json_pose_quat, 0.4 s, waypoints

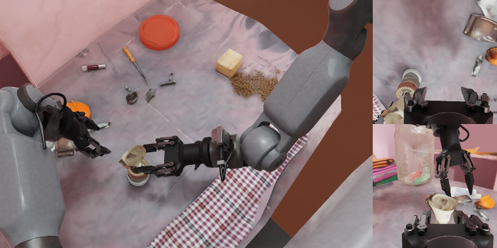R 441 30 112, 66 67 -33, 71 -70 0, 44. L 543 54 103, -11 -39 -92, 97 -26 0, 72. Camera 116 171 968, 33 -31 -89, -69 -73 0
{"right": {"position": [0.441, 0.030, 0.112], "rotation": [0.222, -0.754, -0.315, -0.532], "gripper": 0.044}, "left": {"position": [0.543, 0.054, 0.103], "rotation": [0.125, 0.777, 0.595, -0.163], "gripper": 0.072}}

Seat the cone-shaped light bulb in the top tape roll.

{"right": {"position": [0.442, 0.027, 0.096], "rotation": [0.221, -0.756, -0.311, -0.532], "gripper": 0.000}, "left": {"position": [0.542, 0.054, 0.102]}}
